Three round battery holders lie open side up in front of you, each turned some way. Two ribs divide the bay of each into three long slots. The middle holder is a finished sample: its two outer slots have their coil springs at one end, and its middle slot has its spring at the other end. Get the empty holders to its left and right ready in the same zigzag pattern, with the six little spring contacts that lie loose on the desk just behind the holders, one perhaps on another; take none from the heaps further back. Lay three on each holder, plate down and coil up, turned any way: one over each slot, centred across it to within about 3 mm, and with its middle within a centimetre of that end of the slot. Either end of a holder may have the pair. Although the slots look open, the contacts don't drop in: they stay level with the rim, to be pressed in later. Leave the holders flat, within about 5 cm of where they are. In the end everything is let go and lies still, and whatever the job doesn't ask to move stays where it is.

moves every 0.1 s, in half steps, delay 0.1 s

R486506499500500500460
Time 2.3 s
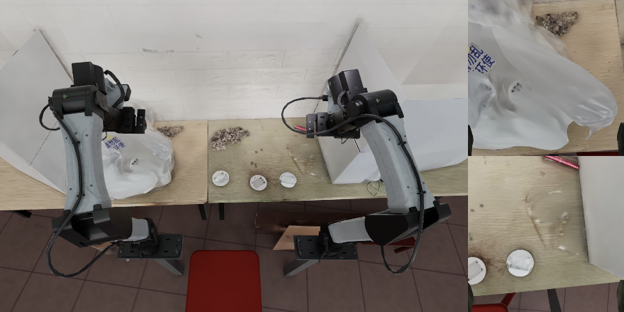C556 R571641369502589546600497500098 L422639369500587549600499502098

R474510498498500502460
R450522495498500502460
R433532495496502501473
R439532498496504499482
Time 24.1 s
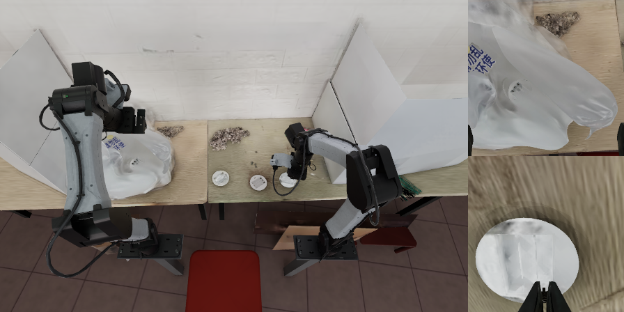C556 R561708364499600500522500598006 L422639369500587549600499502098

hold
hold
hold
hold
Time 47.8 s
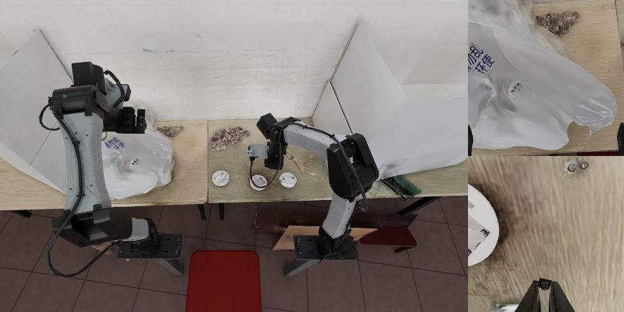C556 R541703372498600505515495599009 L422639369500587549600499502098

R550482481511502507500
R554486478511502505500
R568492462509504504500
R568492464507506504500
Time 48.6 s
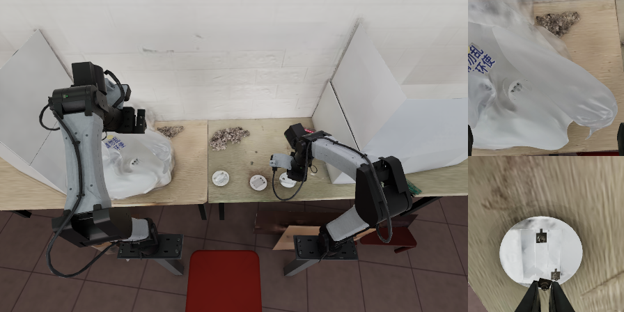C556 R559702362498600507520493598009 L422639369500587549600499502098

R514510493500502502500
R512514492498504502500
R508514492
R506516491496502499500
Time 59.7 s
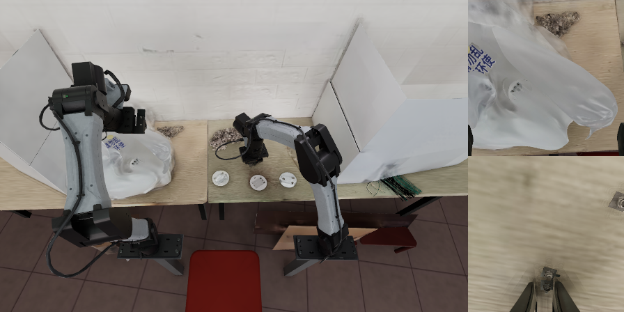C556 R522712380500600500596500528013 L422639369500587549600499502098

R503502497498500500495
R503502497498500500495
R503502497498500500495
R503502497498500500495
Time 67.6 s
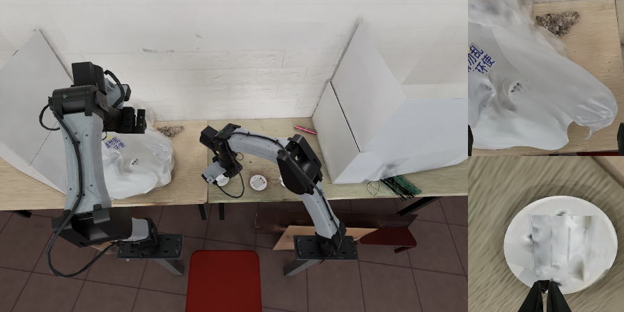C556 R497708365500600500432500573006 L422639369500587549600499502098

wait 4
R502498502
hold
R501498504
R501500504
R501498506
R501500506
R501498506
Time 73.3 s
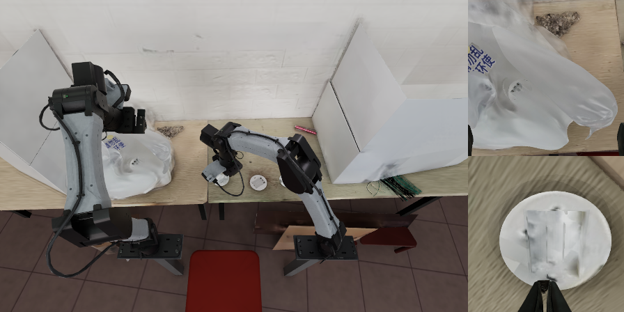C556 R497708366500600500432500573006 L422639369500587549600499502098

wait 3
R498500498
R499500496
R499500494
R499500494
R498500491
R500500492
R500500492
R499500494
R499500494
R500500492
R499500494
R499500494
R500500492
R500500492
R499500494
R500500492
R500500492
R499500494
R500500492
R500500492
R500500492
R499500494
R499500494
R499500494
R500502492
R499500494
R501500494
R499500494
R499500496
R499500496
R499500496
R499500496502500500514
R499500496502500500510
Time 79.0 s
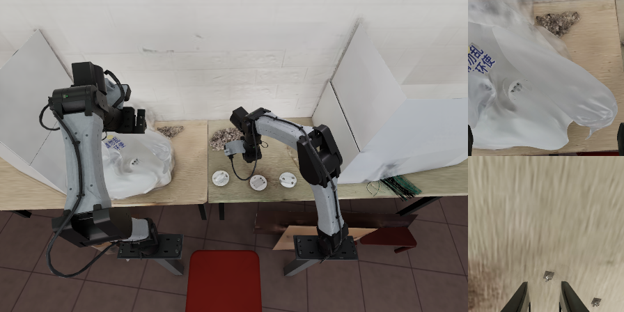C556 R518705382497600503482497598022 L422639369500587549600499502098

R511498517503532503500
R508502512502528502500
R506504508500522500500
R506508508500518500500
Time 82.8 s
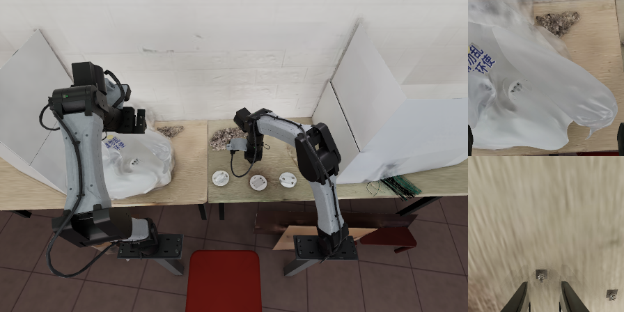C556 R522709384499600500509500600022 L422639369500587549600499502098

R490510498
R493508496500500500500
R493508496500500500500
R493512496498498498500
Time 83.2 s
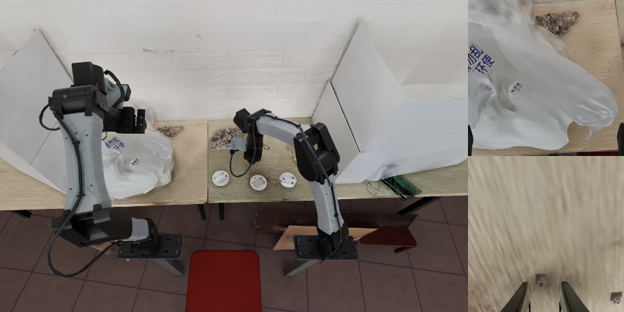C556 R522711384500600500513500599022 L422639369500587549600499502098

R493514494
R493514494
R493512494498498498500
R493516494
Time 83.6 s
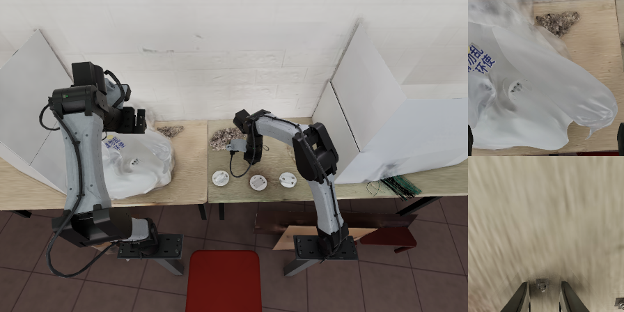C556 R522712383501600498514501599022 L422639369500587549600499502098

R494518492
R495522493497498497500
R495526493497498497500
R496528491495498495500
R500500500500500500500
hold
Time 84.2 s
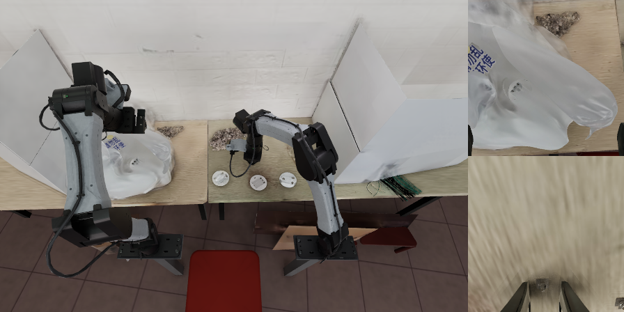C556 R522712383501600498514502599022 L422639369500587549600499502098

hold
R497502497
R497502497500498500495
R498502498500498500495
R498502498500500500494
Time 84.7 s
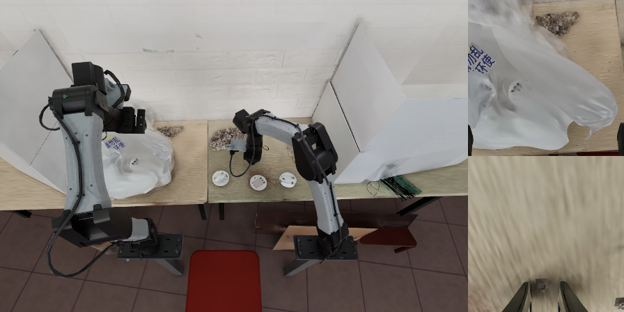C556 R522712383501600498514502599019 L422639369500587549600499502098

R500502500500500500494
R500502500500500500494
R500502500500500500495
R498502498500500500495
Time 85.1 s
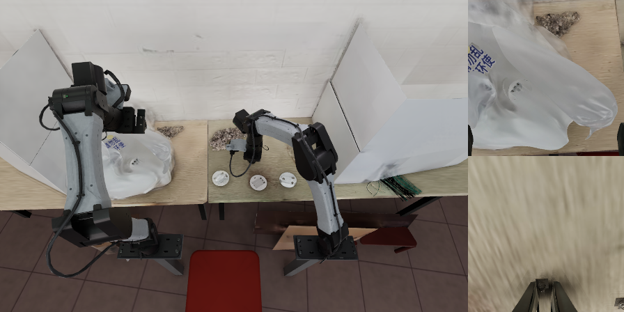C556 R522712383501600498514502599012 L422639369500587549600499502098

R498502498500500500495
R498502498500500500495
R500502500500500500495
R500502498500500500495
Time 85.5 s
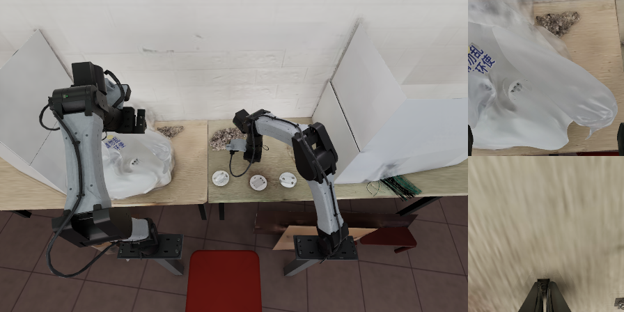C556 R522712384501600498514502599006 L422639369500587549600499502098

R497476503505500505507
R494450507512500509500
R483440502514486509500
R474432496514474509500
R454434479514460509500
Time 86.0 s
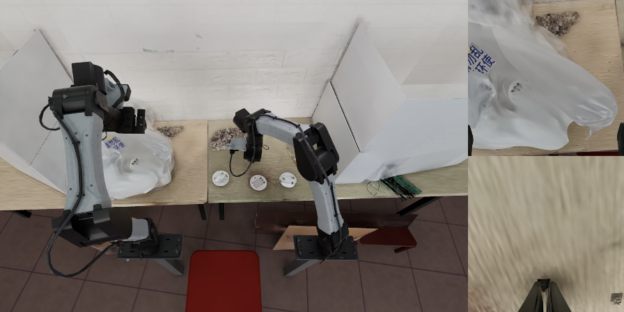C556 R521710384500600500513500599006 L422639369500587549600499502098

R437440463513450507500
R425448452509448506500
R421452449509448504500
R437456463507458506500
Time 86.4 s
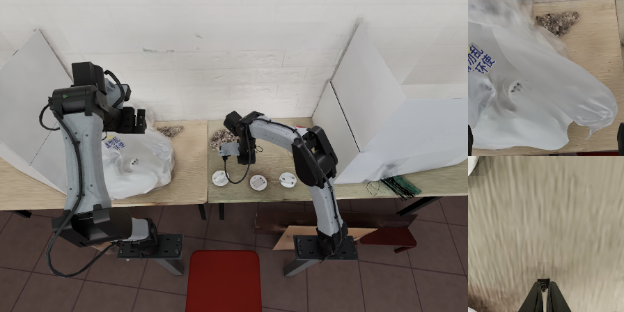C556 R512706377498600502491498600006 L422639369500587549600499502098

R439464461507462504500
R438472459504462501500
R442478460504464501500
R435486454502458500500
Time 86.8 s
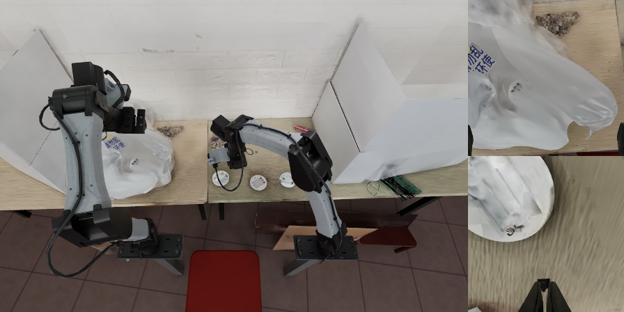C556 R501702371495600504473495596006 L422639369500587549600499502098

R441496452500458498500
R454498461499464496500
R459500466499462496500
R466502470501462496500
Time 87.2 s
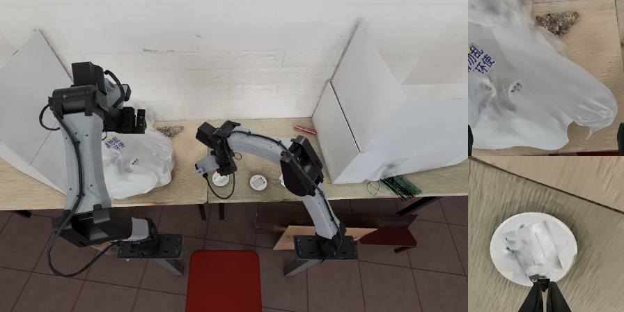C556 R492702365495600504458494590006 L422639369500587549600499502098

R471504475501464496500
R482510479499464494500
R491514488499466494500
R497514493497470493500
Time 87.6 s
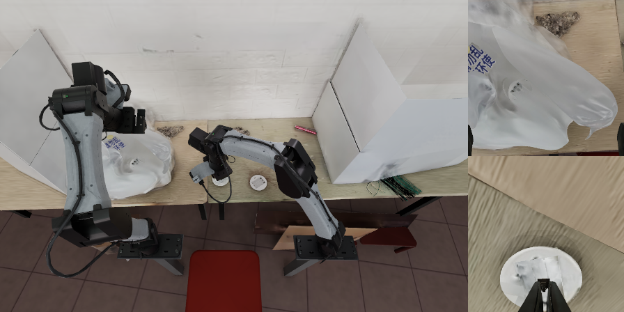C556 R487704361496600502443496582006 L422639369500587549600499502098

R499508494499476496500
R499508494499482496500
R501508496499486496500
R501512494497486495500
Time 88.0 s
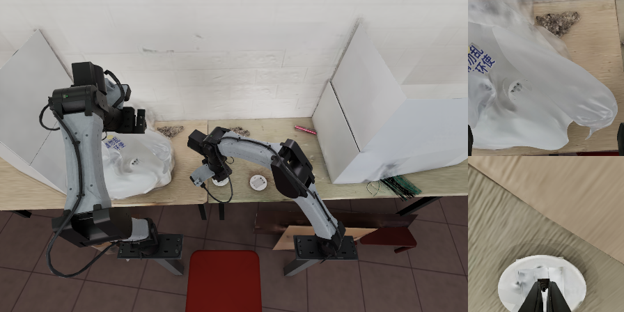C556 R487706360498600501436498577006 L422639369500587549600499502098

R501516494497488495500
R499508494499490496500
R499500496500492498500
R497498495500492500500
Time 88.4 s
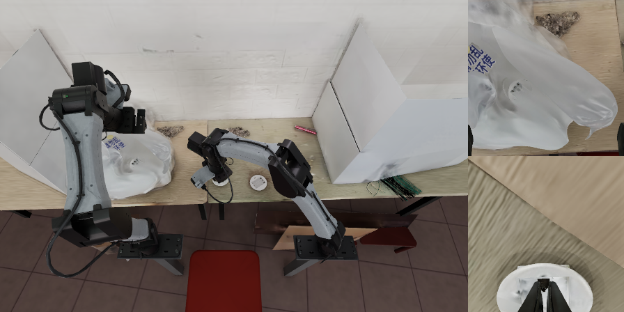C556 R488709360500600500434500575006 L422639369500587549600499502098

R497496495500492500500
R497496495500492500500
R497496495500494500500
R499496496500494500500
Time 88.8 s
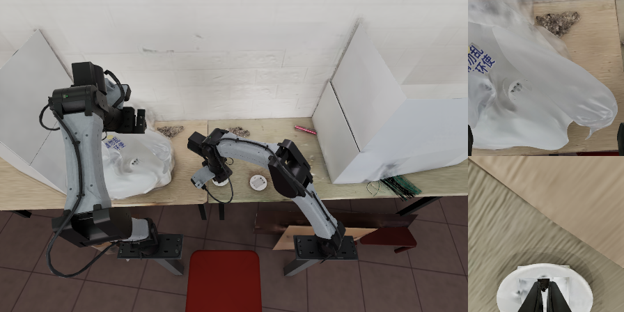C556 R488709360500600500433500574006 L422639369500587549600499502098

R499496496500494500500
R497496495500494500500
R497496495500494500500
R497496495500494500500
R499496496500494500500
R499496496500494500500
R499496496
R497496495
R499496496
R498496498
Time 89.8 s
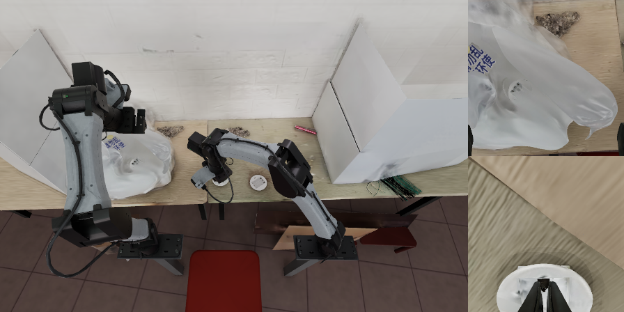C556 R488709360500600500432500574006 L422639369500587549600499502098

R498496498
hold
hold
R498496498
R498496498
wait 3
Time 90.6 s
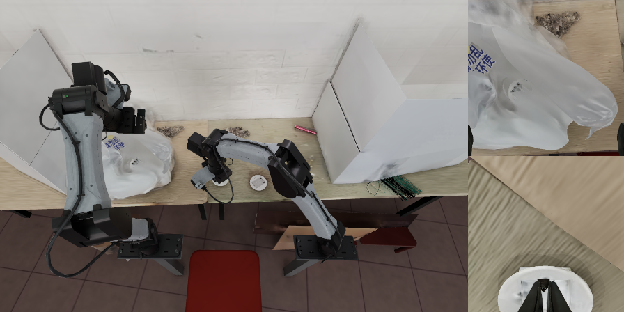C556 R488709359500600500431500573006 L422639369500587549600499502098

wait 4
R500500502
hold
R501500504
R501500504
R502502502
R502502502
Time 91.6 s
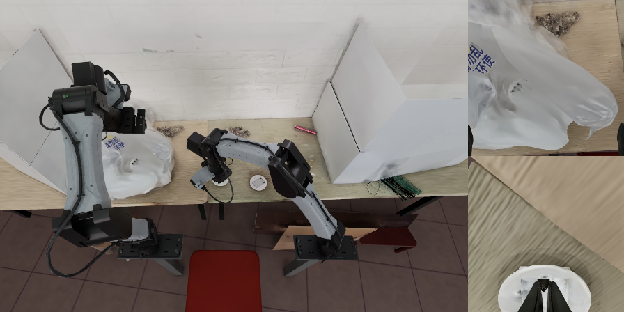C556 R487708359500600500431500572006 L422639369500587549600499502098

R503502503
R503502503
R503502503
R503502503
R503502503
R503502503
R502502502
hold
R503502503
R505502505
R503502505
R503502503
R503502503500502500514
R503502503500502500510
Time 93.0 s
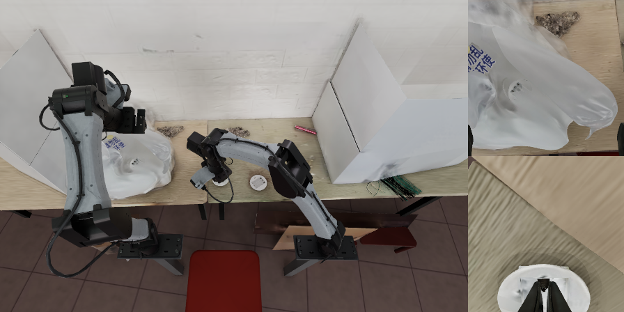C556 R487708359500600500431500572006 L422639369500587549600499502098

R503502503500502498505
R503502503
R503502503
R503502505
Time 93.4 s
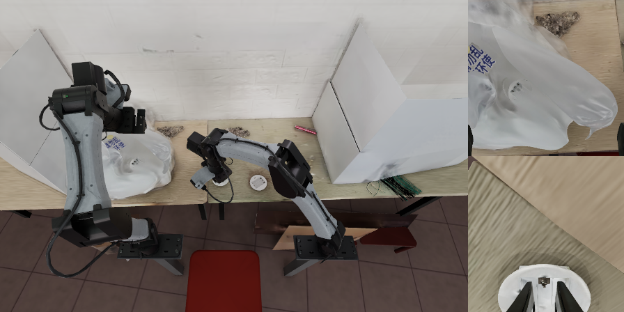C556 R487708359500600500431500572017 L422639369500587549600499502098

R503502505
R499476506503502505500
R494450509508502512500
R504452519508514512500
R512452527508526512500
R534456547508536512506
R552468559506544510506
R548474552504538509500
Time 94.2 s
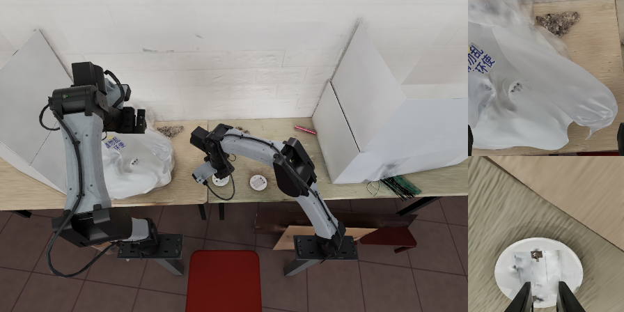C556 R490705363498600502438497578020 L422639369500587549600499502098

R547476556506534510500
R547476556506532510500
R554474560506532510500
R539472546508524510500
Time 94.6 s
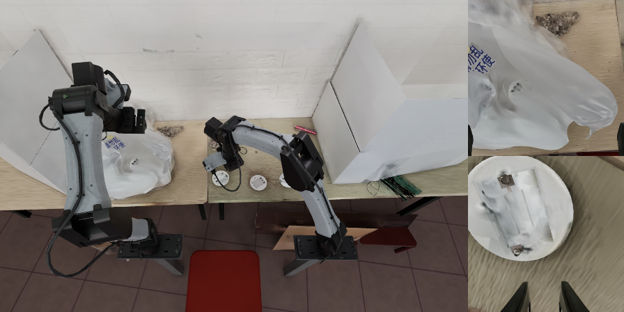C556 R499705371498600502450498587022 L422639369500587549600499502098

R542474549508526508500
R544474551508526508500
R550474559506530508500
R544476551506526508500
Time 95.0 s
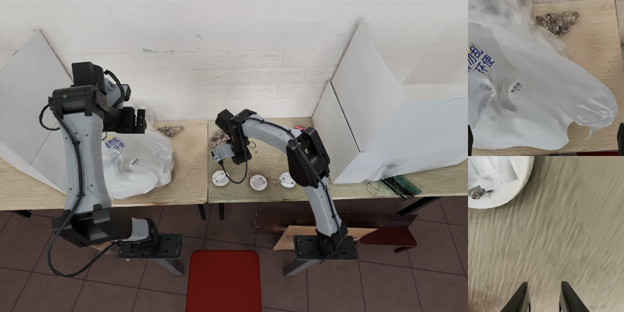C556 R508705380497600503463496593022 L422639369500587549600499502098

R549476554506528508500
R549476554506528508500
R549476556506530508500
R545480555507534506500
